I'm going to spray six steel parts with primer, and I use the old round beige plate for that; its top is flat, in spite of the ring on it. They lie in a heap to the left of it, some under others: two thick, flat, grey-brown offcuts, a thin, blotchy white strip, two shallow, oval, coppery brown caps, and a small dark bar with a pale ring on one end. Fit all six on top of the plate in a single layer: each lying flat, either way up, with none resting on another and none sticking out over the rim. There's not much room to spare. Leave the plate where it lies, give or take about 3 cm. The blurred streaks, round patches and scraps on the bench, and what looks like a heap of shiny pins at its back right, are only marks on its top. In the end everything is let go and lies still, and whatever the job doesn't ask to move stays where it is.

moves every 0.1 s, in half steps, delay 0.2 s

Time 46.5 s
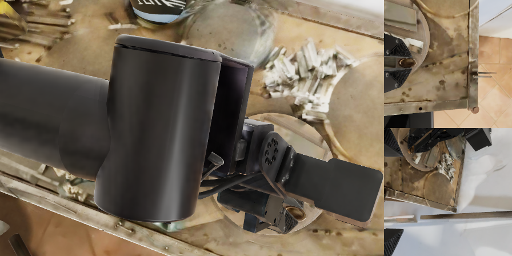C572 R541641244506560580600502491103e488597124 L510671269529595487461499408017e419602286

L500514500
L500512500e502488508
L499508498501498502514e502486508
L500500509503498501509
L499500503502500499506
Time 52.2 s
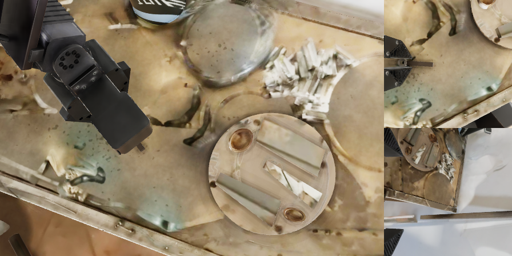C572 R541641244506560580600502491103e488597124 L452678303506599492422500438013e376570304

L496504497500500500487
L496488497
L496474497
L498448501
L502426504
L504448507
L504480507e492500498
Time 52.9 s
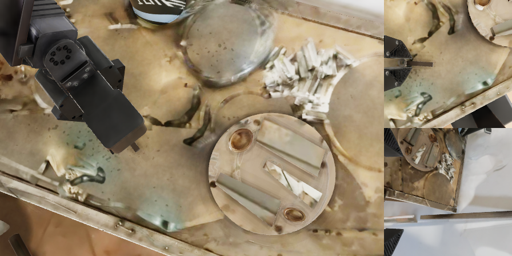C572 R541641244506560580600502491103e488597124 L451671301506599491422499438013e374568304

Le495510498
L498502496
hold
hold
hold
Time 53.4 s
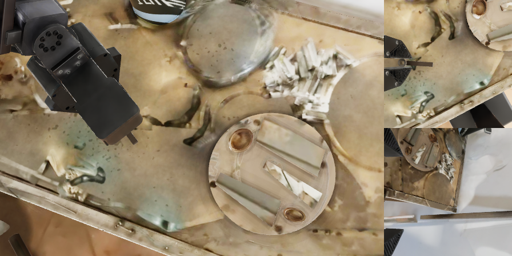C572 R541641244506560580600502491103e488597124 L452667302506599492422500438013e373566304

hold
L528500489497498499490
L557500479497496499490
L569500472498498496490
L570500469498498496490
L570502469497496499490
L570500469496498497490
L570500469496498497490
